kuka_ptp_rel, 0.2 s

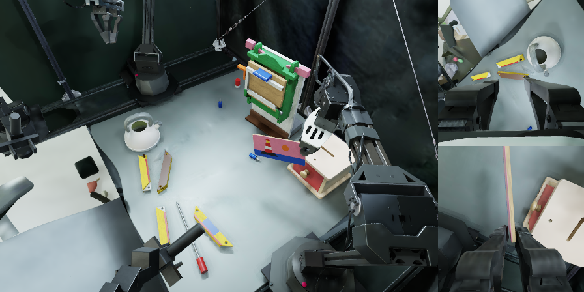R joints -37 -19 23 4 85 119, 140 -245 207, -6 3 -100, 91 41 -4, 4. L joints -40 -38 10 -2 89 90, -151 293 366, -33 -35 -88, 58 66 -48, 30. Camera -311 -529 794, 35 55 -76, 84 -55 -1

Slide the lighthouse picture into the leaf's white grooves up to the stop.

R: PTP_REL {A1 -0.22, A2 -0.23, A3 -0.03, A4 0.11, A5 -0.36, A6 0.11}
R: GRIP(0.0)
L: GRIP(30.5)
